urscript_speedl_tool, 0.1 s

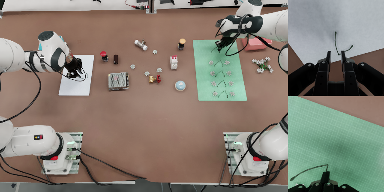R 466 975 655, -9 100 -4, 94 10 31, 1. L -430 964 480, 6 100 -5, 36 3 93, 23. Camera 1032, -3 94 33, 100 3 0

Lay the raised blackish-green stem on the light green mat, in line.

speedl(in_tool([-0.002, 0.004, 0.075, -0.03, 0.01, 0.00]), a=5) # right
rq_move(255) # right
speedl(in_tool([0.017, -0.010, 0.057, 0.01, 0.06, -0.02]), a=5) # left
rq_move(192) # left
